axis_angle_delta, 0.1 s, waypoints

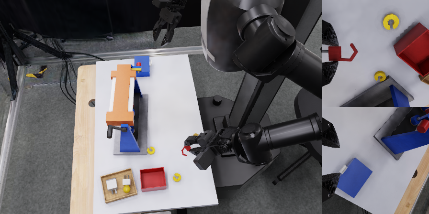R 223 -265 192, 41 29 -86, 57 -82 0, 44. L 150 232 82, 47 -30 -83, 55 -63 54, 26. Camera 312 724 1192, -5 -53 -85, -99 10 0

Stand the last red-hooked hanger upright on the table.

right position: 0.0 -0.1 0.1; rotation: -0.04 -0.06 -1.00 0.1; gripper: 4.5
left position: 1.5 -5.6 0.9; rotation: 0.22 -0.77 -0.59 24.9; gripper: 1.3
